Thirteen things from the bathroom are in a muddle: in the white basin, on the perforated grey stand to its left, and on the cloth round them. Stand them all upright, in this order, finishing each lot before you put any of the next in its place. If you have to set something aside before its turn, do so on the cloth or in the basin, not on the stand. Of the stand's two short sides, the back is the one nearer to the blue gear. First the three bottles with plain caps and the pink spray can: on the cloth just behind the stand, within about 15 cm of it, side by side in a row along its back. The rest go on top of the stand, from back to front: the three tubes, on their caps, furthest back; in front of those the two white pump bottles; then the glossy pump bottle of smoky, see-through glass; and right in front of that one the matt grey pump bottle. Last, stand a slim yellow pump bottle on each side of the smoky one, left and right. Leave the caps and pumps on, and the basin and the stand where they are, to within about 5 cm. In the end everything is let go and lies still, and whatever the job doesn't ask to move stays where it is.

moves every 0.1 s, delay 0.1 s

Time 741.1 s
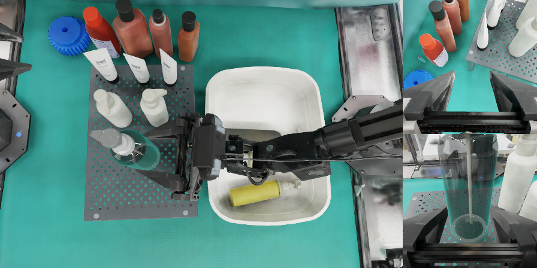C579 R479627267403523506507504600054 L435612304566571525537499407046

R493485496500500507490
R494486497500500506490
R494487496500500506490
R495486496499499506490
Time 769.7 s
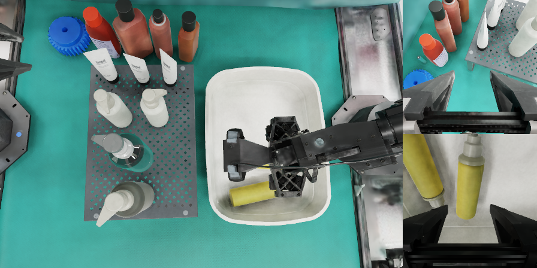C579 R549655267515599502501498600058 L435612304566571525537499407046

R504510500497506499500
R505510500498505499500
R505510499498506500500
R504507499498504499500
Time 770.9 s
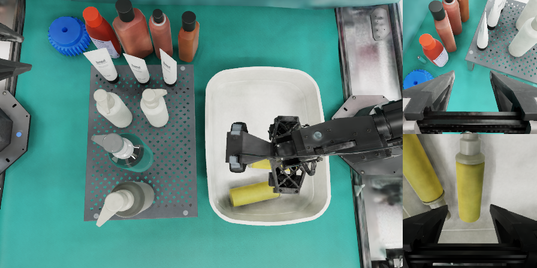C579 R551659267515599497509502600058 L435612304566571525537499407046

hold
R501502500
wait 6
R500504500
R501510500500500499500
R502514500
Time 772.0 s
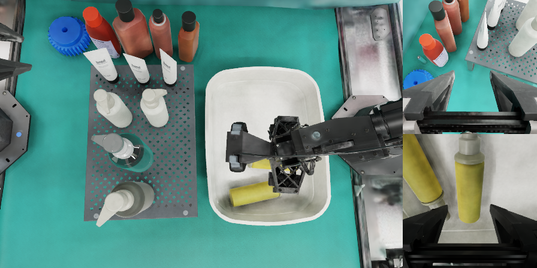C579 R552660267516599497510502600058 L435612304566571525537499407046

R502516501500501498500
R503516500
R502517501
R502516500
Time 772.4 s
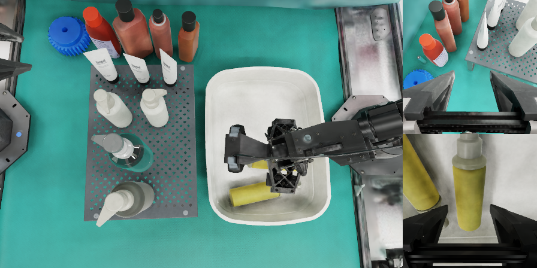C579 R553665267518598497510501599058 L435612304566571525537499407046

R502515501
R502511500
R502509501
R503509500
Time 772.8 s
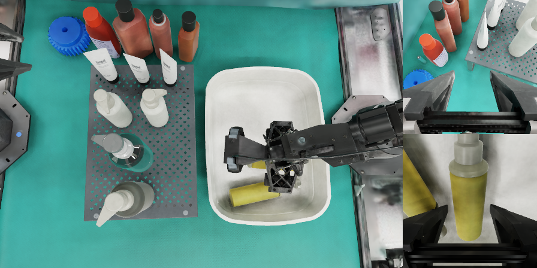C579 R553670267518598497511502599058 L435612304566571525537499407046

R502509501
R502508500
R500505500
R502504500
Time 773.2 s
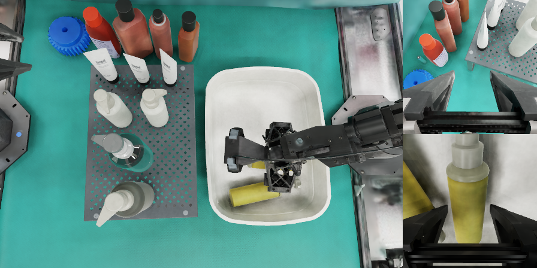C579 R554673267518598497511502599058 L435612304566571525537499407046

R502504500
R501503500500500500460
R500501500500500500460
R500500500500500500460
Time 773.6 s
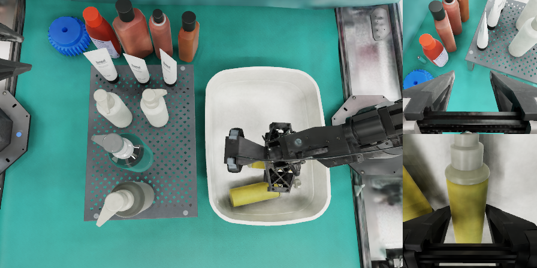C579 R554674267518598496511502599041 L435612304566571525537499407046

R500500500500500500463
R501500500500500500463
R501501500500499500463
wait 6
R500486500
R501474500
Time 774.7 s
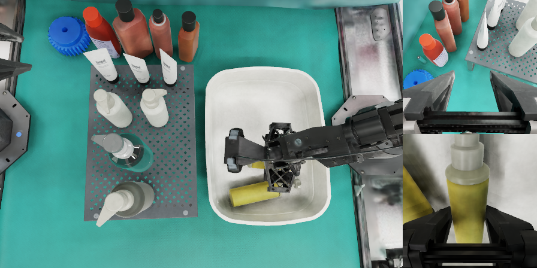C579 R554674267518598496511502599038 L435612304566571525537499407046

R496462503500500503490
R487455504500501508490
R477457510501502514490
R471461516501503519490
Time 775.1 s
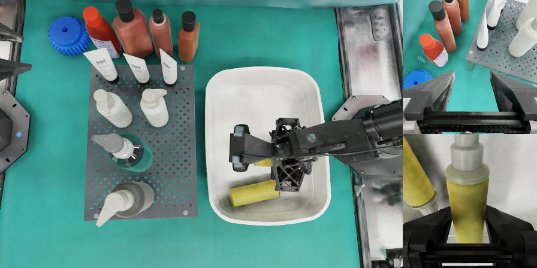C579 R554664269516599498509501600038 L435612304566571525537499407046

R473470516501504517490
R471471518501504518490
R468470520502504520490
R471473516501504518490
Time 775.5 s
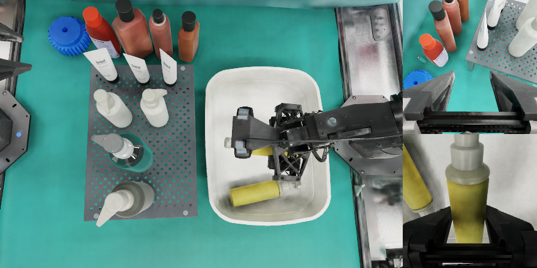C579 R548656274499600499511501599038 L435612304566571525537499407046

R471473518502503519490
R467470521502503521490
R471473519502503518490
R472473521503504518490
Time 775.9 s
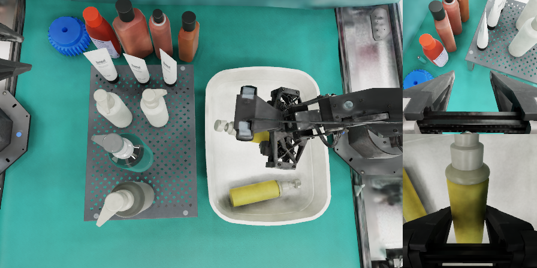C579 R540649281480598502514500599038 L435612304566571525537499407046

R470471523503503520490
R472472520503503518490
R472471523503504519490
R471469524504503520490
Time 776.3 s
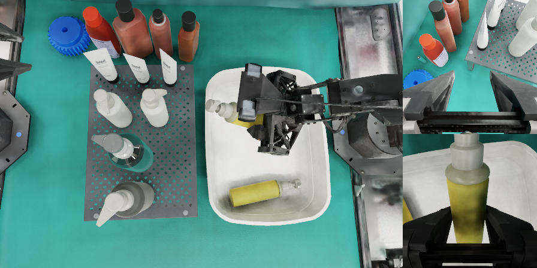C579 R532643288464593507517499599038 L435612304566571525537499407046

R474471522503503518490
R474471523503503518490
R471469525504503520490
R474470523504503518490
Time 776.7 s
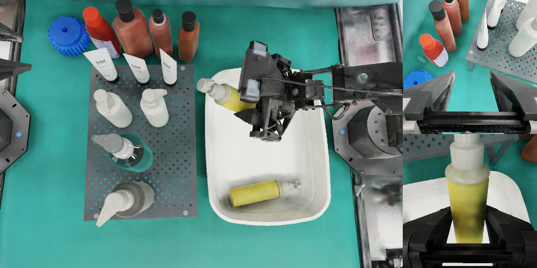C579 R525637295448585512519498598038 L435612304566571525537499407046

R472467527504503520490 L512489504500501500519
R468463530504504523490 L524478508500502500519
R466461532504504523490 L532470511500502499511
R469465529503503521490 L533469513
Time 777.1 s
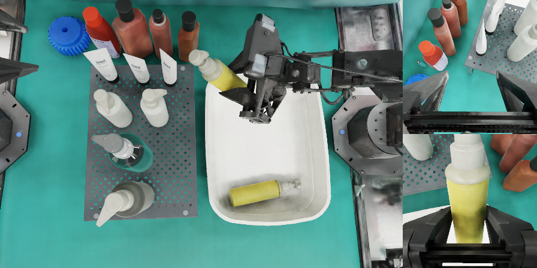C579 R517629304432571518522497597038 L440609305565572524535499406064

R470466526503502519490 L532469512501501498500
R471466525503502519490 L533470513
R472465525503502519490 L533470512501502498500
R473465525503502519490 L533469512501502497500
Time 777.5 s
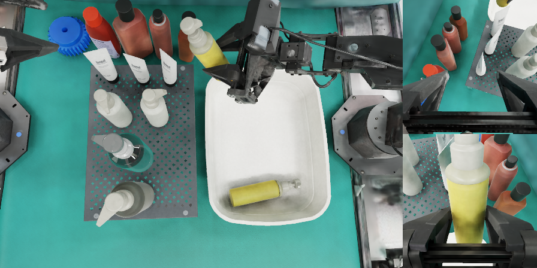C579 R509622312420557522525498597038 L451600309566572523534499406064

R479471517502501514490 L522477508501502497500
R480470517502501515490 L522478510
R478468518502500517490 L527476511500501497500
R477464522503500519490 L532472513501502497500
